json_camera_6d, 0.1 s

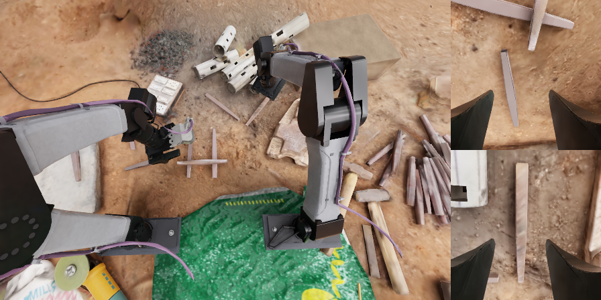R 174 -241 707, 33 -11 94, 80 56 -22, 59. L -214 10 583, 26 31 91, 24 90 -37, 63. Camera 676, 1 -36 -93
{"right": {"position": [0.174, -0.241, 0.707], "rotation": [0.499, -0.822, -0.274, 0.800, 0.558, -0.219], "gripper": 0.059}, "left": {"position": [-0.214, 0.010, 0.583], "rotation": [0.935, -0.315, -0.162, 0.237, 0.896, -0.374], "gripper": 0.063}}

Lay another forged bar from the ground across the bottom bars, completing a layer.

{"right": {"position": [0.174, -0.241, 0.707], "rotation": [0.497, -0.823, -0.274, 0.801, 0.557, -0.220], "gripper": 0.059}, "left": {"position": [-0.274, -0.015, 0.586], "rotation": [0.898, -0.368, -0.243, 0.285, 0.904, -0.318], "gripper": 0.063}}
